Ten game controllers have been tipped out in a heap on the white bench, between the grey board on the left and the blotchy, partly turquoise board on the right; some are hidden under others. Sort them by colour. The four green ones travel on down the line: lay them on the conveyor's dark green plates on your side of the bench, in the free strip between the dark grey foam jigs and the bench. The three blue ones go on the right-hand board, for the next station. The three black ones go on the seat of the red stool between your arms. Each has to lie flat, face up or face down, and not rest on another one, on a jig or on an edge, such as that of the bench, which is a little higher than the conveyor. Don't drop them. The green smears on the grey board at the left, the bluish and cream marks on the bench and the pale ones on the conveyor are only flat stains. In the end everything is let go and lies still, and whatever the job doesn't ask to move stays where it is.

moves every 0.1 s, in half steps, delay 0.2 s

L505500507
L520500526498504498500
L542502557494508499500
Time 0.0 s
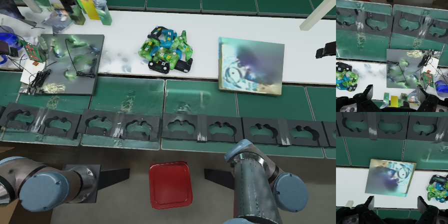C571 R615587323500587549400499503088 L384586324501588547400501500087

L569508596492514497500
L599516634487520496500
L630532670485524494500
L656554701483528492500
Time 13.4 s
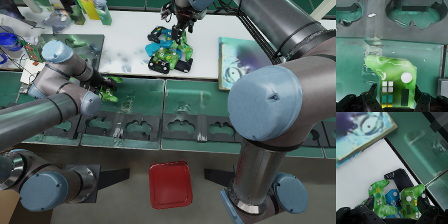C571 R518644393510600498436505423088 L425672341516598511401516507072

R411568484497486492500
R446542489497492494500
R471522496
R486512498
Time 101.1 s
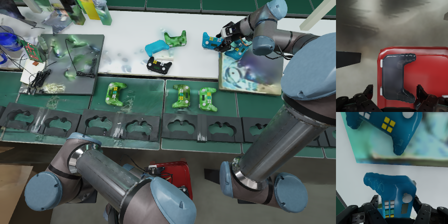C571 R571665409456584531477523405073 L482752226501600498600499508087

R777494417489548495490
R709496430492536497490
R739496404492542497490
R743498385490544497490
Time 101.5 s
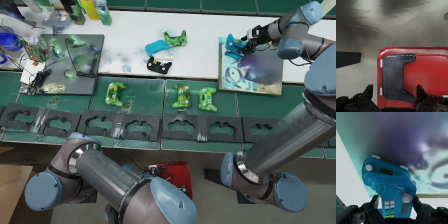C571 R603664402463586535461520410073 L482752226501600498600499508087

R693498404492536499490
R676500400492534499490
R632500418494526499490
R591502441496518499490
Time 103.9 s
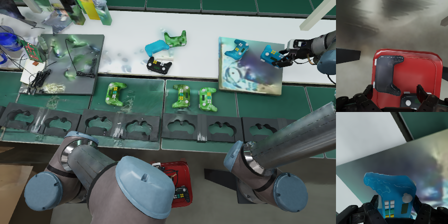C571 R644663382474589538439515423073 L488740228501600497599499515087

L525294585494470497500
L504288592494470497500
L484290593496470497500
L464298592496472497500
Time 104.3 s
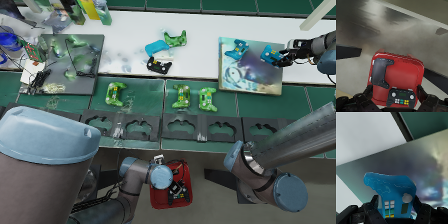C571 R644663382474589538439515423073 L495716237503600495596499527087

L449312585496474497500
L440332579496476497500
L436358567496480499500
L441386554498484498500
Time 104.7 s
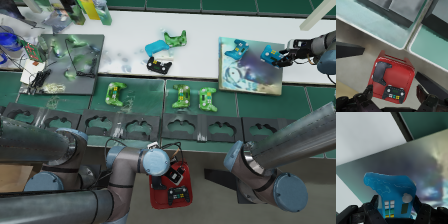C571 R644663382474589538439515423073 L493694247504600494593498537087

L453418539498488498500
L469446524498492498500
L481468513
L491484507
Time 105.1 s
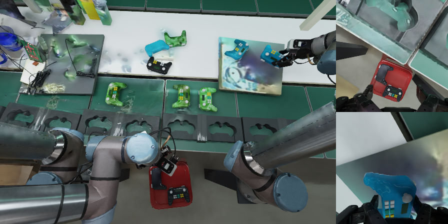C571 R644663382474589538439515423073 L486677255506600493589498545087

L496492503
L498496502
hold
L504496503
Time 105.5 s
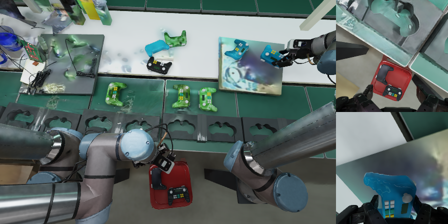C571 R644663382474589538439515423073 L484674256506599492589498546087

L519490510500496500500
L539482519500492500500
L565472534498484498500
L591462550498478498500
L617452573496472497500
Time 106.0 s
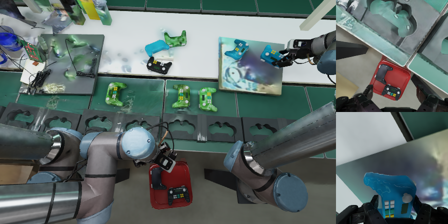C571 R644663382474589538439515423073 L486673257507599492588498548087

L638446597494466497500
L656442625493460495500
L668440655493454495500
L674442689493450493500
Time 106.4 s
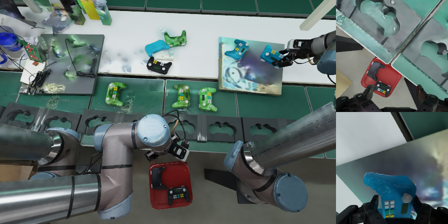C571 R644663382474589538439515423073 L499667265509599491582498557087

L633458654493460495500
L631464680493458495500
L624470707493456493500
L624474752493450493500
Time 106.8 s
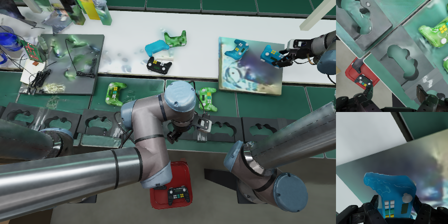C571 R644663382474589538439515423073 L518660284513599490570497571087

L596482709495460495500
L584488739495456493500
L569496763495454493500
L549500713495462495500
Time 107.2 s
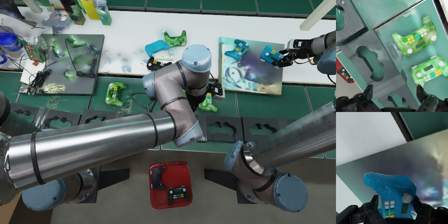C571 R644663382474589538439515423073 L533656310518598491556498583087

L535508748495458493500
L516516772495454493500
L507516721495464493500
L487524748495460493500
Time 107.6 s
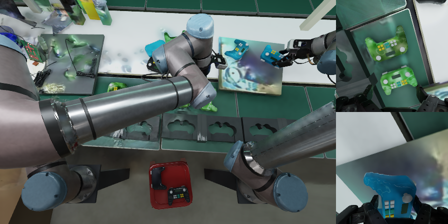C571 R644663382474589538439515423073 L540655338523597492540498592087

L465530765495458493500
L465528710495466495500
L446534729497462492500
L426540736497462492500
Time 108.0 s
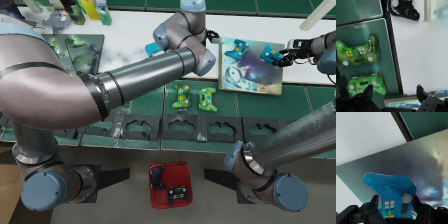C571 R644663382474589538439515423073 L539657368527596495524499597087

L406548749497458492500
L421540694497468494500
L408544688497468494500
L404544672497470494500
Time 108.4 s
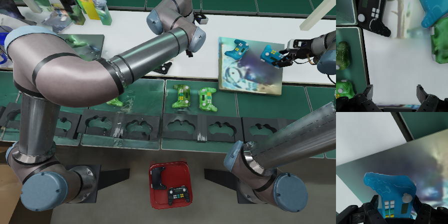C571 R644663382474589538439515423073 L533660392530595497511499599087

L397544665497470494500
L397544651497472494500
L410538625499476494500
L431532590499482496500
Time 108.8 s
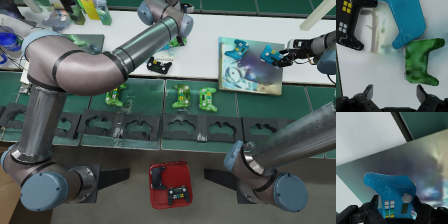C571 R644663382474589538439515423073 L520665418533594501496500600087

L455524556500490498500
L474518532500494500500
L488512516
L495510507
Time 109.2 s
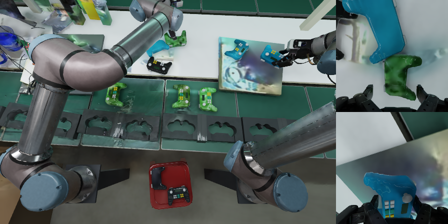C571 R644663382474589538439515423073 L511668430535594504487501599087

L498510502
L498508502
L500508500
L500506500
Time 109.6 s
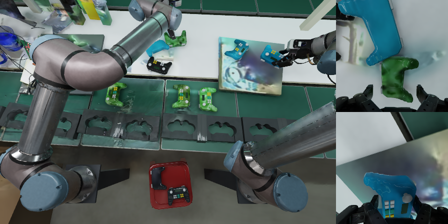C571 R644663382474589538439515423073 L510669431535594504487500599087

hold
hold
hold
hold
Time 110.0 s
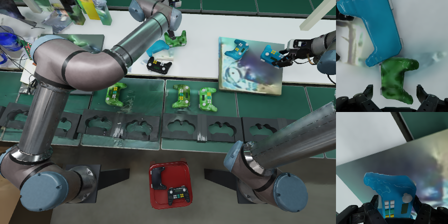C571 R644663382474589538439515423073 L510669432534594504486501599087

R498510502 L504510499
R497520504500502498490 L508522499
R495528509 L510534499
R493538509497502496490 L514542498
R493536509 L514540496500502500500
R493538509 L514542498
R493538507 L516542498
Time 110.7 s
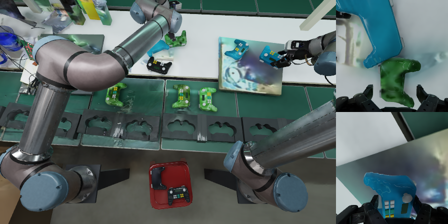C571 R644666383475589538438516423073 L511673432535594504486501599087

R493540507498500498490 L516544500
R495540507 L518544500
R495540505 L518546500
R497540504 L518544502
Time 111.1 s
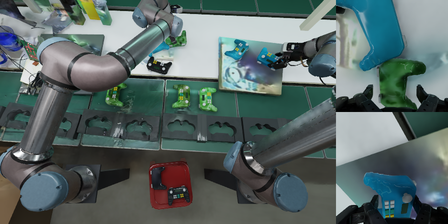C571 R644670384476589538438516423073 L512677432535594504487501599087

R496538503 L518540502
R496530503 L514530502
R496520501 L510518501
R496512501 L508510501
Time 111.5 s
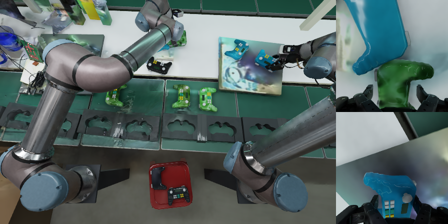C571 R643675384476590537438516423073 L514684432534594504487501599087

R498508500 L504504501
R498504500500500498516 L504500499500500500460
R498504500500500498516 L504498499500500500460
R498502500500500500516 L502498500500500500460
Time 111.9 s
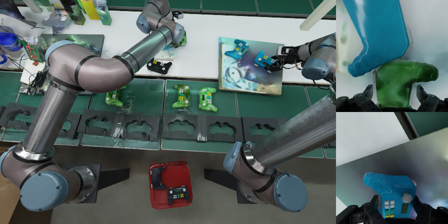C571 R643676385476590537438516423073 L515686432534594504487501599087

R498502500500500500516
R498500500500500500516 L500500500500500500460
L500500500500500500460
L500500500500500500460
